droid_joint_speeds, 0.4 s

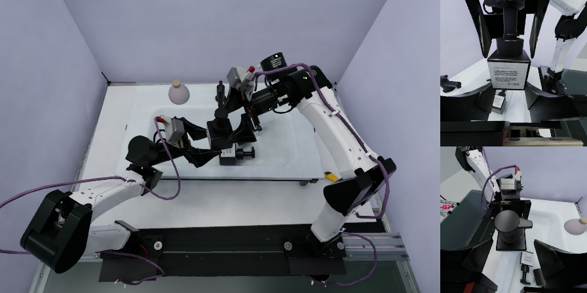R joints 28 102 116 -72 -64 -52, 261 -4 337, -21 92 -34, 98 21 -4, 93. L joints -29 75 31 63 47 -16, 251 25 276, 24 -94 25, -97 -24 3, 63. Camera -112 12 854, 51 0 -86, 0 -100 0

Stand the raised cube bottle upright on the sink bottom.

[0.09, 0.07, 0.02, 0.00, 0.18, -0.02, 0.02, 0.00, 0.00, 0.00, 0.00, 0.00, 0.00, 0.48]
